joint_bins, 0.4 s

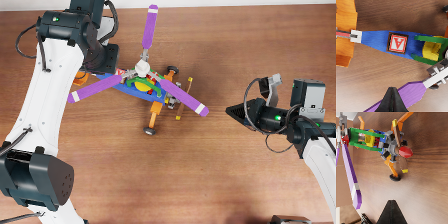R joints -5 75 42 -23 -52 26, 301 -140 173, 42 76 -49, 0 -54 -84, 0. L joints -11 109 111 -77 0 0, 408 172 226, 26 -5 -97, -18 -98 0, 0. Camera 24 20 904, 36 0 -93, -3 -100 -1

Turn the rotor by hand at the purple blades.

128 128 128 128 128 128 0 128 127 125 130 128 128 0
